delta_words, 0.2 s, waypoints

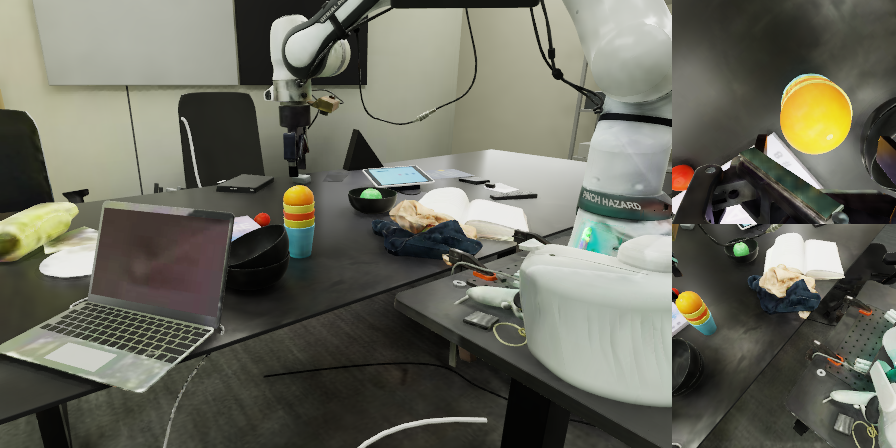R -94 203 1052, 2 100 2, -13 2 -99, 88. Camera 418, 0 30 95, 100 0 0

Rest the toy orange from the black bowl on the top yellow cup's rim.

R right 7 up 17 near 9 tipnear 2 ccw 1 open 1
